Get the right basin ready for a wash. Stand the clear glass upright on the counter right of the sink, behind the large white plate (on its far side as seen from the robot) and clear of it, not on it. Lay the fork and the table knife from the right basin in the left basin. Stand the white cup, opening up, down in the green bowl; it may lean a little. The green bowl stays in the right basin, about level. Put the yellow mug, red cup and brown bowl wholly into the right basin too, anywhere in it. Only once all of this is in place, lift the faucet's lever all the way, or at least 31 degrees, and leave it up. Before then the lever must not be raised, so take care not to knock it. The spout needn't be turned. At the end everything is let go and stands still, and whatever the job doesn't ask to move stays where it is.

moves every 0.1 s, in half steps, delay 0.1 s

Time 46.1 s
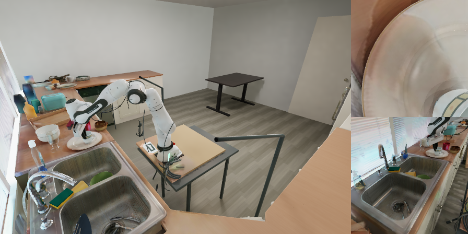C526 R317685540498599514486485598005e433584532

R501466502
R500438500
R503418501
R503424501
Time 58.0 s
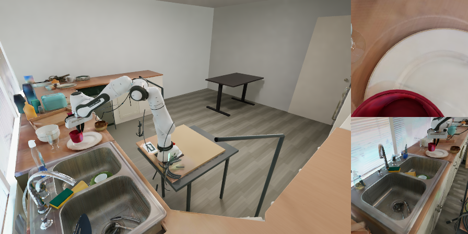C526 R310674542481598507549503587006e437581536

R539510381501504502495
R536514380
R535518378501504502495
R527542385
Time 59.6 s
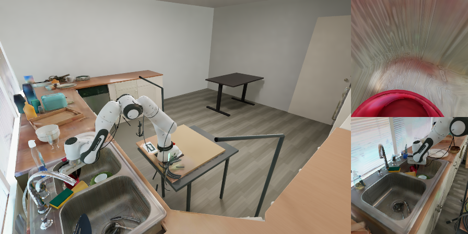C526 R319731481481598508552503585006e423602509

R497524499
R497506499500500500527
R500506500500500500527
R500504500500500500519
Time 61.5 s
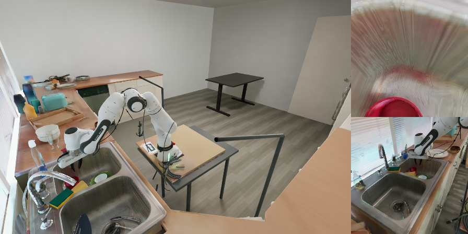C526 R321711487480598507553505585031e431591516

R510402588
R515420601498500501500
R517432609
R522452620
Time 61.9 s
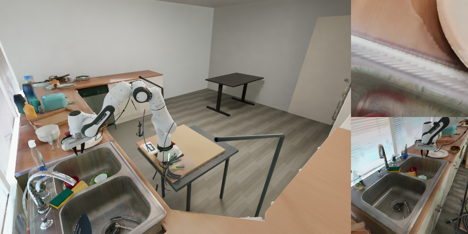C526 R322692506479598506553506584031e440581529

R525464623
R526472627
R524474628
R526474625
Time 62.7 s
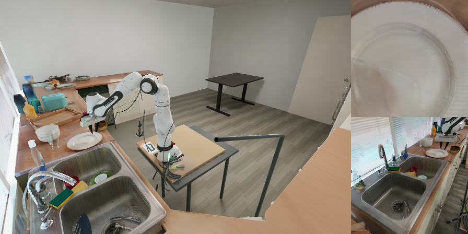C526 R330678559479598506553506584031e454574547

R525474623498500501500
R523474619
R521474618
R515480592
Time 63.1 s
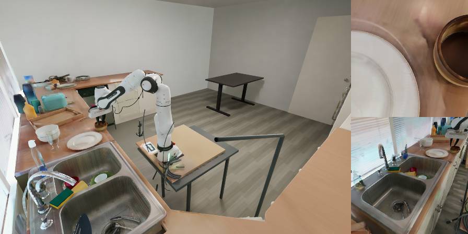C526 R334673585478597506554507584031e457573552

R508484574498498501500
R502494533
R502500510
R502502495
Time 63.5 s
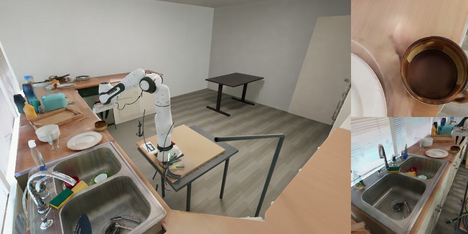C526 R336670598478597505553508584031e456573553

hold
hold
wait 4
R476510498
R450522497
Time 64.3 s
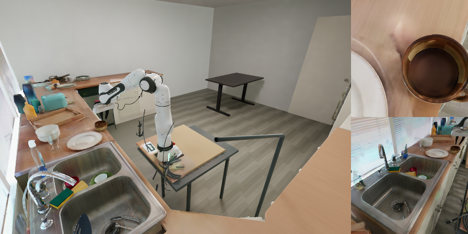C526 R336670597478597505553508584031e454574553

R411540495
R391548494
R414558498
R446566503
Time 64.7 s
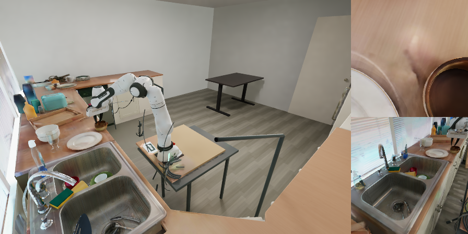C526 R320679596478597506553507584031e438580547

R476562505
R480554503
R487530500498500501469
R492508501498500501469
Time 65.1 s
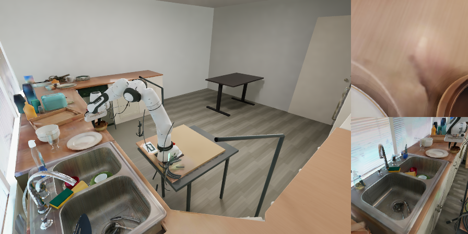C526 R315691597479598505553507584024e428586546

R496494500498500501482
R497496499500500500494
R497498499500500500494
R497498499500500500494
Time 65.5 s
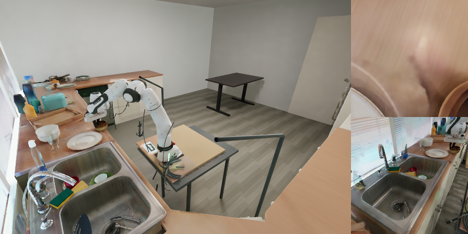C526 R314691597479598505553508584007e428586546

R497468499
R497440499
R502418499
R504422500
R503462501
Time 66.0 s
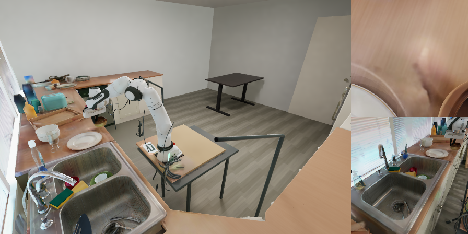C526 R314679597478598504553508584007e431584546

R500490500
R501508502
hold
hold
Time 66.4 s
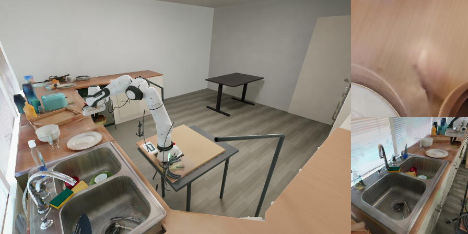C526 R314676597479598504553508584007e433583547

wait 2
R514502458
R527504417
R541504376
R547504374
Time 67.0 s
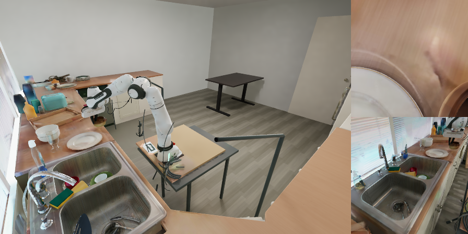C526 R317676585479598504553508584007e438580545

R548504377
R545504374
R545504374
R545506374
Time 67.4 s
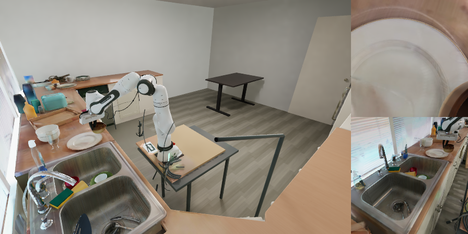C526 R326677559479598504553508584007e450575545

R545506374
R543504375
R543504375501502502494
R543504375
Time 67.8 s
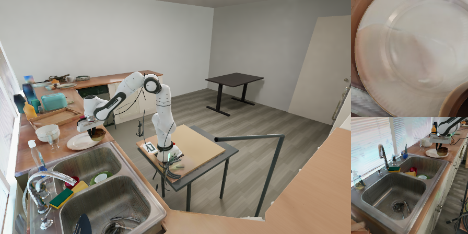C526 R334678532479598504554508584007e457573546

R542520378
R539536383
R529576406
R519604427
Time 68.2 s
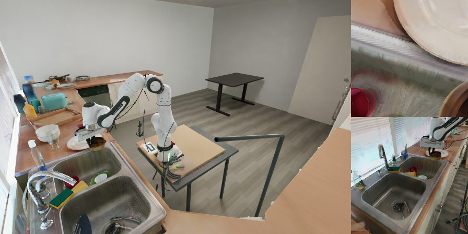C526 R343684507478598505554508584007e457573542

R507630461
R502632476500502500494
R498626488
R496622489
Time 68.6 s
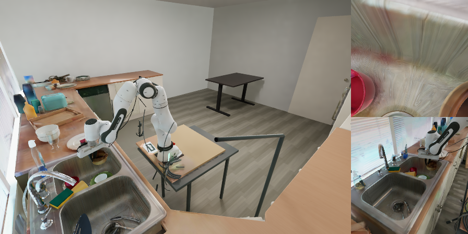C526 R345709499479598506555507583007e446578530

R497602493
R497588497
R497568497
R499560496
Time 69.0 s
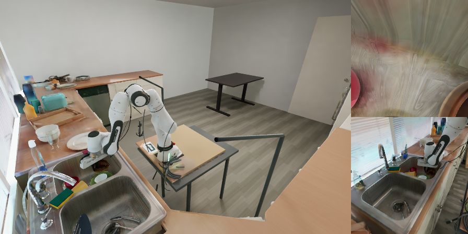C526 R345730498478597506555507583007e434587520

R499542498
R500524500
R500506500498500501526
R500502500498500501526
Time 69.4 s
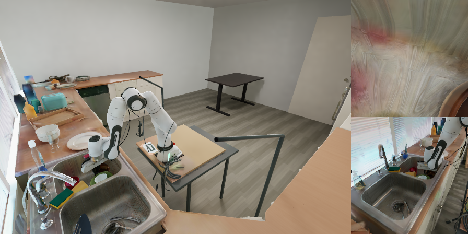C526 R345738498478597506555507583010e429591517

R502502499499500498518
R504504500
R504504500
R504502500
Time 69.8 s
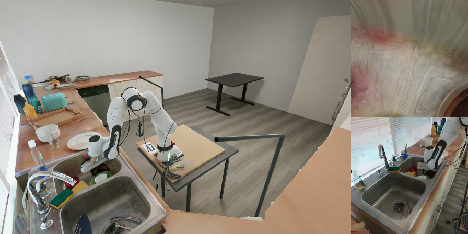C526 R344738498478597505555508583031e429591517

R503502501
hold
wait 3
R506472498
R514444497
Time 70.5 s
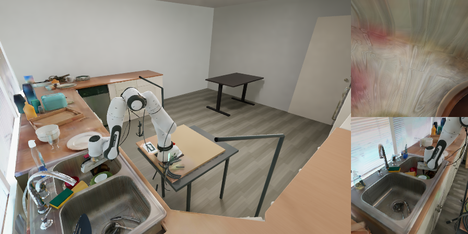C526 R345737498479598505555508583031e430590518

R512408508503492503500
R505396524507486506500
R494402489510466515493
R494410445514448520493
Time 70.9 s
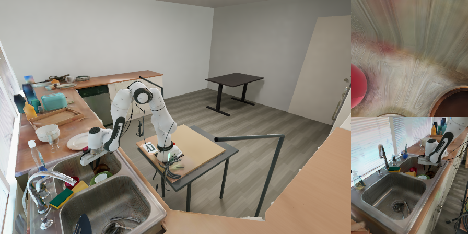C526 R345719499474597505546508588030e440582524

R499426400514444525491
R495432401512446526494
R490430399506446528491
R493430396504446526494
